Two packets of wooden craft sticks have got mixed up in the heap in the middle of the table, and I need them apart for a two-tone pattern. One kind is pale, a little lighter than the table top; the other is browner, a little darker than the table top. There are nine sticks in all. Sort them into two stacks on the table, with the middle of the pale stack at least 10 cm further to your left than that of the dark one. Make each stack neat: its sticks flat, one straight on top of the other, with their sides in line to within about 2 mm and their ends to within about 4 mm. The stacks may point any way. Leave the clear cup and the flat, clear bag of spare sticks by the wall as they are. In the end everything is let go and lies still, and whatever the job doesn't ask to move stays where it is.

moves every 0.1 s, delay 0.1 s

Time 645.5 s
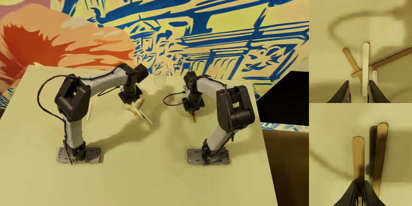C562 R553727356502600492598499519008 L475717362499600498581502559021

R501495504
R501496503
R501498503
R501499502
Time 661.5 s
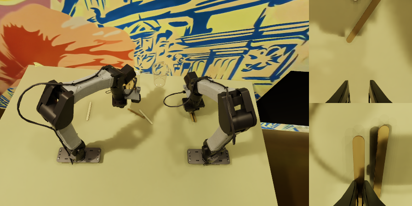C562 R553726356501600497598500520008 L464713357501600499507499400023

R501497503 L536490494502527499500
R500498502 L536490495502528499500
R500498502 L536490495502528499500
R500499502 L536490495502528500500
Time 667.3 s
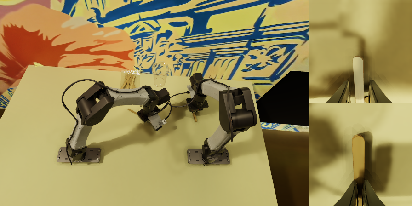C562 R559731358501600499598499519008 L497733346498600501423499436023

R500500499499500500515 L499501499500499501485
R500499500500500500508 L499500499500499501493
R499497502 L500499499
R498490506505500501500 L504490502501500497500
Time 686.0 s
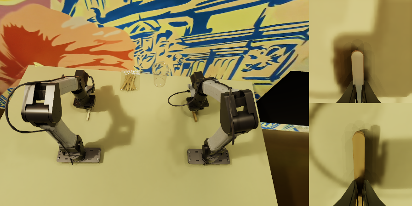C562 R558728358500600500598500519008 L415733361500600499600500498008

R501509497497500499500
R501507497
R501506497497500499500 L500498501
R501506498 L500498501
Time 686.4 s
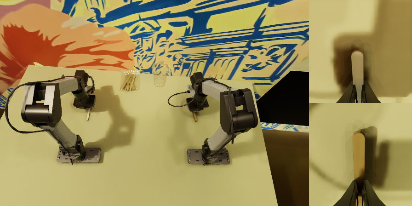C562 R559729358501600499598500519008 L415733360500600499600500498008

R501505498 L500498502
R500504499 L500498502
R500502500 L500498502
L500498502
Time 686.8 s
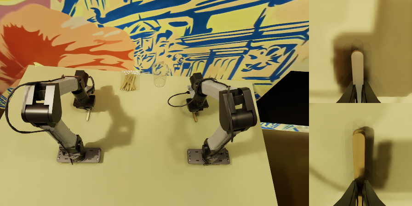C562 R559730357501600497598500519008 L415733360500600498600500498008

L500498503
L500498503
L500499503
L500499502
L500499502
L500499502
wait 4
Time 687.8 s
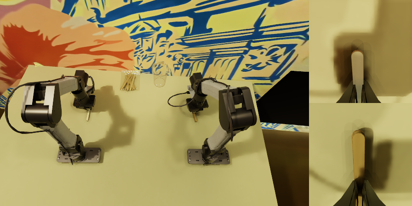C562 R559730358501600497598499519008 L415733360500600498600500498009

hold
R500500500500500500513 L500499501501500500515
R500500500500500500513 L500499501501500500515
R500500500500500500508 L500498502501500500509
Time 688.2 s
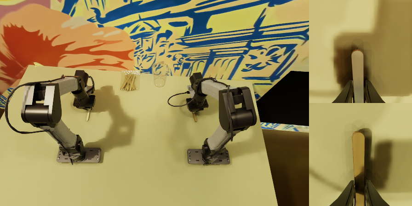C562 R559730358501600497598499519016 L415732360500600498600500498018

L500498502
R500504500 L500490507505500500500
R500508500501500501500 L500483512509500500500
R500510499 L500477515511500500500
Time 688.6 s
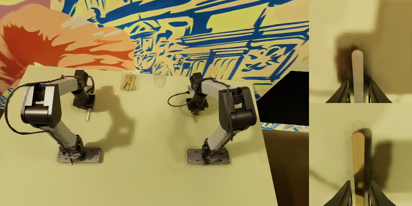C562 R559731358501600498598499519020 L415730361500600502600500498023

R500511496 L500477515511500500500
R501511492 L500480513509500500500
R502509491 L500481511508500500500
R501506492 L499479500501500500500
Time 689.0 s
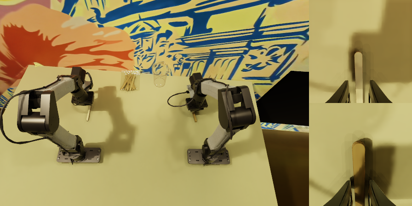C562 R558732359501600499598499519020 L415725364500599511600500498023

R501506492 L499477490494500500500
R501506493 L499482494495500500500
R501506493 L499484498497500500500
R501504494 L499485495497500500500
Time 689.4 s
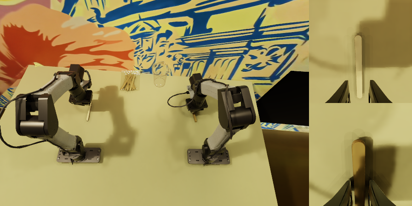C562 R559733358501600498598499519020 L415718360500600504600500498023

R500502496 L499485494497500500500
R500502497 L499486496498500500500
R501502497 L499488498498500500500
R501502497 L499492501
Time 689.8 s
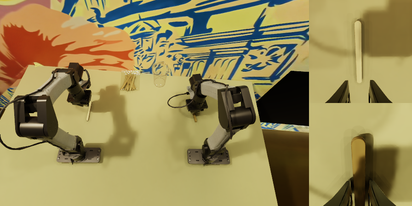C562 R559733358501600498598499519020 L415715356500600498600500498023

R501502497 L499492502
R501502498 L499492500
R501502497 L499491499
R501502497 L499491499
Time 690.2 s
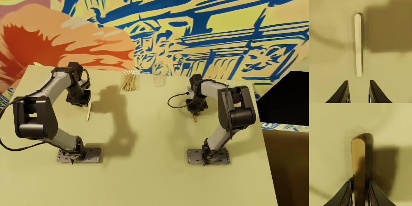C562 R559733358501600498598500519020 L415713355500600497600500498023

R501502498 L499492500
R501502497 L499494501
R501501497 L499496503
R501501498 L499497504
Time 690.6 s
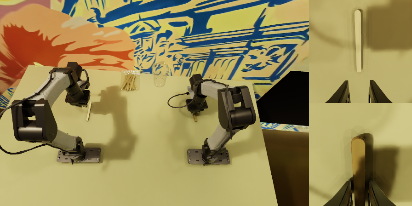C562 R559733358501600498598500519020 L415711354500600497600500498023

R501502498 L499498504
R501501498 L499498504
R501502498 L499498503
R501502498 L499498503
R501502497 L499499502
R501502497
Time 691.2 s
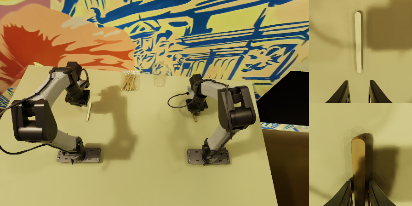C562 R559733358501600498598500519020 L415711355500600498600500498023

R501502498
R501501498
R501502498
R501502498
R501501497499500499486
R501501497499500499486
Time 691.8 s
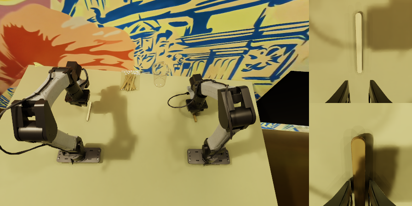C562 R559733358501600498598500519016 L415711355500600498600500499023

R501500497499500500494
R501500497
R501499498
R501498498500500500500
R501498498
R501498498
R501498498
R501498498
R501498498
hold
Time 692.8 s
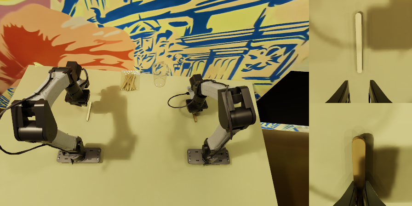C562 R559733358501600498598500519008 L415711355500600498600500498023

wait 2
R499499502
R499499502
R500499501
R500499501
hold
R499499502501500500515
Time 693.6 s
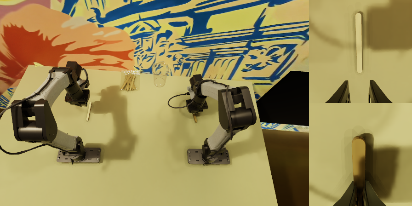C562 R559733357501600498598500519008 L415711355500600498600500498023

R499498502501500500515
R499498502501500500509
R499497503
R498490508505500501500
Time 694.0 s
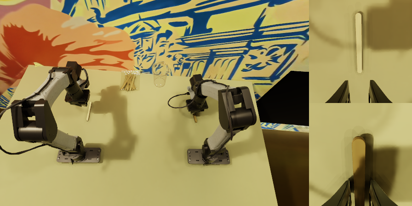C562 R559733358500600499598500519022 L415711355500600498600500498023

R497483513509500501500
R496477517511500502500
R496476516511500502500
R497479514509500501500
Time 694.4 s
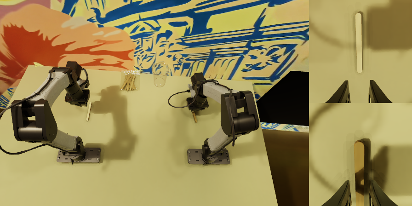C562 R558728360499600507598500519022 L415711355500600498600500498023

R497480513509500501500
R499477504501500500500
R500474496494500499500
R500469494492500498500
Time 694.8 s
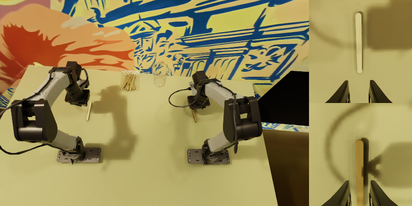C562 R559723359499600507598500519022 L415711355500600498600500498023

R500466495492500498500
R500471497496500499500
R499477501
R498485504503500500500
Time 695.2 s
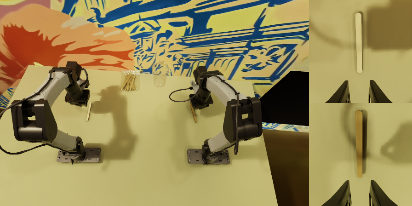C562 R560714354501600495598500519022 L415711355500600498600500498023

R498489507504500500500
R498493509504500500500
R498494508
R498494508
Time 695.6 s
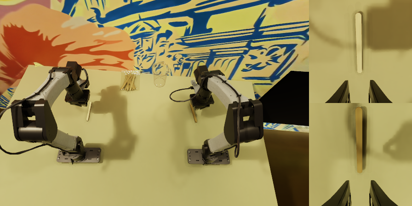C562 R560712353501600496598500519022 L415711355500600498600500498023

R498494507
R498495507
R499497505
R500498502
hold
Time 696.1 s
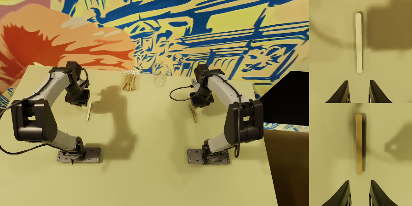C562 R559711355501600498598500519022 L415711355500600498600500498023

hold
hold
hold
hold
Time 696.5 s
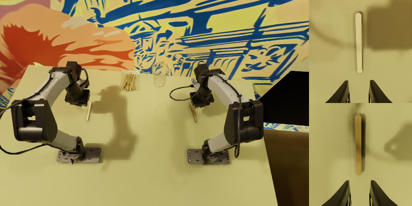C562 R560711355501600499598499519022 L415711355500600498600500498023

hold
hold
hold
hold
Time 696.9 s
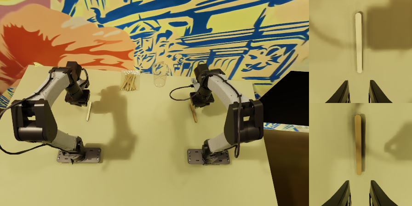C562 R560711355501600499598499518022 L415711355500600498600500498023

hold
hold
hold
hold
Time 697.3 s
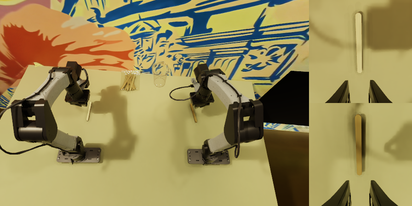C562 R559711355501600499598499518022 L415711355500600498600500498023

done
